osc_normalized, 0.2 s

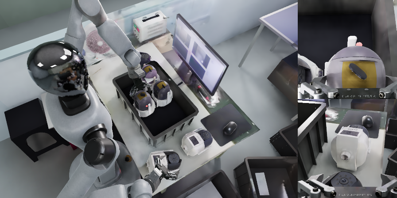R 297 -331 183, 78 23 -58, 26 -96 -2, 102. L 343 89 214, 2 -37 -93, -100 -6 0, 101. Camera 32 -534 1346, 26 45 -85, 87 -49 0

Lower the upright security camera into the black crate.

[0.000, 0.000, 0.000, 0.000, 0.000, 0.000, -1.00, -0.002, -0.001, -0.017, 0.000, 0.000, 0.000, -0.19]
